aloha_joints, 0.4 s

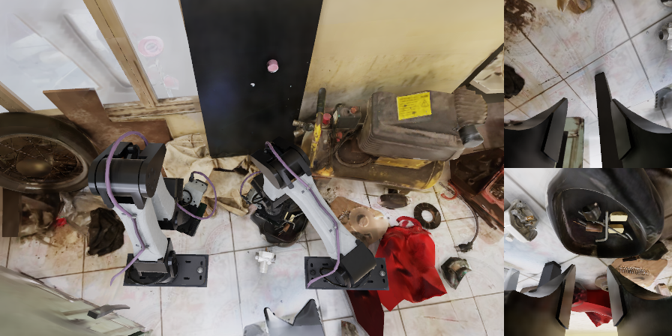R joints 37 168 66 11 0 -26, 210 -94 146, -1 -1 -100, 89 -46 -1, 40. L joints -1 114 7 33 7 22, 150 218 333, 28 -14 -95, -42 -91 1, 56. Camera -43 20 1324, 36 0 -93, 2 -100 1
[-0.026, 1.987, 0.124, 0.577, 0.129, 0.386, 0.64, 0.640, 2.935, 1.149, 0.198, -0.001, -0.457, 0.46]

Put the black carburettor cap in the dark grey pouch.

done
